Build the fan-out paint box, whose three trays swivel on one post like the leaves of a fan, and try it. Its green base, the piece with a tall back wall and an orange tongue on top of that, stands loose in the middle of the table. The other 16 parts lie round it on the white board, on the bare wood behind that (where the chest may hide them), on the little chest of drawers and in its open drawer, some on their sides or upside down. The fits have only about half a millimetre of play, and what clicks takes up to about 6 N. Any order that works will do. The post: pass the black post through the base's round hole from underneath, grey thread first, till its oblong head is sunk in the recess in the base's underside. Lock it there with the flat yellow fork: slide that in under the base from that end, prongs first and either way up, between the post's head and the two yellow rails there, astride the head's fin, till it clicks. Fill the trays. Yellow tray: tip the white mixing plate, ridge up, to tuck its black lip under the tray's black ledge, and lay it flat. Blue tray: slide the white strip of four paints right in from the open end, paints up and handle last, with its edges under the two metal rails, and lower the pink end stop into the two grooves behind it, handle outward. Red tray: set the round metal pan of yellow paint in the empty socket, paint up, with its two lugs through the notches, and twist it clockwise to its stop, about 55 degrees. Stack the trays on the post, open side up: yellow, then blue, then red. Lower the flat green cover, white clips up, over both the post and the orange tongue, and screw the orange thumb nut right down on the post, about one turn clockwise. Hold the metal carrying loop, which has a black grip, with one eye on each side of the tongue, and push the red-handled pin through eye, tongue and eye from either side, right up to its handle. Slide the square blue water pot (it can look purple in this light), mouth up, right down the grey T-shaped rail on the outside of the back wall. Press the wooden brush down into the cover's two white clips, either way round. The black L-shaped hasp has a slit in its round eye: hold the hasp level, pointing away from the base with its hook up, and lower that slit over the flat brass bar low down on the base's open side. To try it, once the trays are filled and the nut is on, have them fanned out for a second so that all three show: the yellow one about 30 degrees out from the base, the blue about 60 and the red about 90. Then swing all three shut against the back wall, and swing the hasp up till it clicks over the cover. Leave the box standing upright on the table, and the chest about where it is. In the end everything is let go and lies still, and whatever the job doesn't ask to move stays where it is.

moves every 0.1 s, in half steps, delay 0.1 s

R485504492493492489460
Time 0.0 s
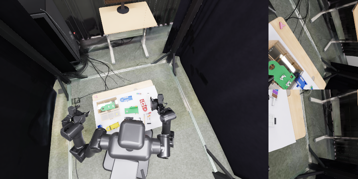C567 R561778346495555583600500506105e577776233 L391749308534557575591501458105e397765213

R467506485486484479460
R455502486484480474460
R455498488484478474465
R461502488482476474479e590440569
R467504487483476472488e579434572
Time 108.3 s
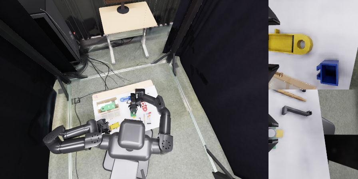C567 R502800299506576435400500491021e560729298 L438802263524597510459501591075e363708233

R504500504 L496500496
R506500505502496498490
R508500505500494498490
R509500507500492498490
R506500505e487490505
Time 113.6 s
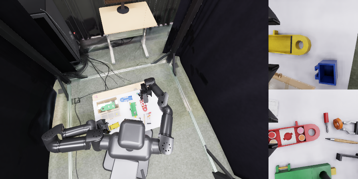C567 R533797341507597476401504486038e563717300 L438802263524597510461501592075e363703236

R545516553520508506500
R542514548520506506500
R525508531512504505500
R518506524508504505500
R520508524510502503500
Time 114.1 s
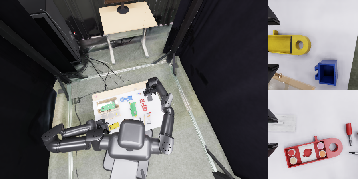C567 R542800352503599490400502491038e567717300 L438802263524597510461501592075e363703236

R522508522510502503500
R516506518508502503500
R513504515506502503500
R509504513
R509502511504502500500
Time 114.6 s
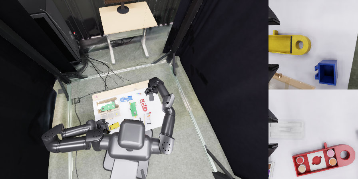C567 R546802356501600496400500492038e569717299 L438802263524597510461501592075e363703236

R509502511504502500500e508496499
R511502511504502502500
R513502513504502500500
R507500507
R504498502
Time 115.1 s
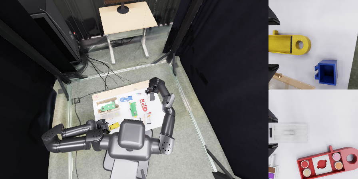C567 R548803359500600499400500494038e569717299 L438802263524597510461501592075e363703236

hold
hold
hold
R500508496502500500482 L494510497500500500491
R501518490502500500482 L490520495500500500491
R500524484500500502487 L487524491498500502493
